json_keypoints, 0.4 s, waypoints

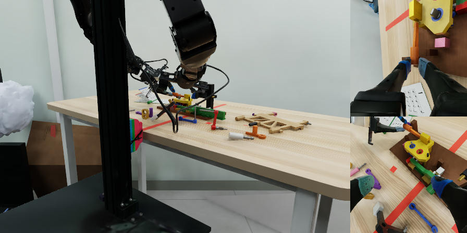R 292 -1 90, 52 67 -53, 68 -70 -22, 94. L 412 131 64, 56 -57 -60, -70 7 -71, 13. Camera -400 -547 230, 75 61 -25, 63 -77 0
{"right": {"points": [230.2, -81.8, 153.8, 253.4, 38.5, 102.5, 330.9, -40.9, 77.5]}, "left": {"points": [345.0, 200.0, 135.9, 400.2, 132.3, 52.0, 423.3, 129.9, 75.6]}}

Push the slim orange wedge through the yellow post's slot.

{"right": {"points": [230.2, -81.9, 153.9, 253.4, 38.4, 102.6, 331.0, -41.1, 77.5]}, "left": {"points": [344.1, 192.6, 136.2, 403.3, 124.0, 56.9, 417.3, 122.5, 71.1]}}
